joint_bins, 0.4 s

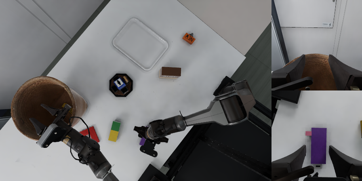R joints 64 122 -87 19 47 -60, 183 133 48, -10 30 -95, 95 32 0, 59. L joints -5 108 -74 -12 -30 6, 579 287 313, 100 6 1, 6 -100 -1, 59. Camera 335 44 938, 5 -6 -100, -77 -64 0

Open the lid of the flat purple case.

119 122 134 145 131 166 122 128 128 128 128 128 128 152
